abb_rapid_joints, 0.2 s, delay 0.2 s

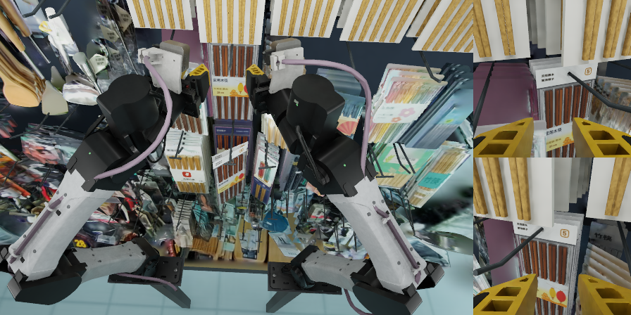R joints 41 64 94 -31 21 -1, 279 -66 1333, 94 34 -2, 34 -94 2, 30. L joints -42 62 90 -28 -22 0, 274 72 1331, 94 -33 1, -33 -94 1, 30. Camera -170 -27 1713, 54 1 -84, 5 -100 2
T_ROB_R: MoveAbsJ [41.2,64.3,94.4,-31.4,21.4,-0.5], vmax, fine, tool0;
T_ROB_R: g_MoveTo 30.5;
T_ROB_L: MoveAbsJ [-42.0,61.9,90.5,-28.0,-22.2,-0.2], vmax, fine, tool0;
T_ROB_L: g_MoveTo 29.5;

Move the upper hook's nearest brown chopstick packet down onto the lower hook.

T_ROB_R: MoveAbsJ [24.6,71.4,93.6,-22.0,-3.7,-0.4], vmax, fine, tool0;
T_ROB_R: g_MoveTo 31.3;
T_ROB_L: MoveAbsJ [-24.6,70.4,90.4,-17.7,4.8,-0.2], vmax, fine, tool0;
T_ROB_L: g_MoveTo 29.9;
